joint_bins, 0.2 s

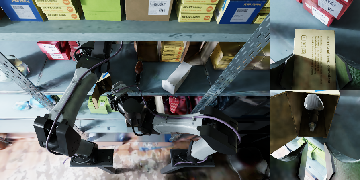R joints 68 90 48 37 31 2, 250 146 37, 79 60 -7, 61 -80 0, 33. L joints -17 84 84 -46 -45 -36, 376 247 100, 68 53 -51, 62 -79 0, 72. Camera -119 41 679, 52 -1 -85, 0 -100 1

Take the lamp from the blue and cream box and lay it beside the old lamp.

128 137 136 129 131 128 99 128 128 128 128 128 128 94
